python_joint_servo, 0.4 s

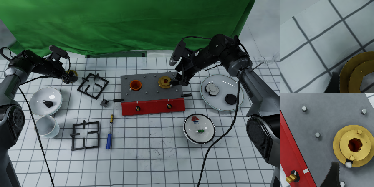R joints 10 130 -114 23 60 -65, 490 -115 105, 16 44 -88, 93 -37 -1, 64. L joints 12 137 -110 -24 49 58, 549 339 21, 39 -26 -89, -54 -84 1, 71. Camera 89 18 676, 49 1 -87, 1 -100 0
right.servo_j([0.181, 2.275, -1.985, 0.394, 1.048, -1.141])
right.gripper.move(0.064)
left.servo_j([0.217, 2.383, -1.918, -0.426, 0.863, 1.004])
left.gripper.move(0.071)

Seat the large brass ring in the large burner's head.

right.servo_j([-0.005, 2.111, -1.715, 0.303, 0.926, -0.994])
right.gripper.move(0.063)
left.servo_j([-0.004, 2.255, -1.905, -0.235, 0.881, 0.589])
left.gripper.move(0.031)
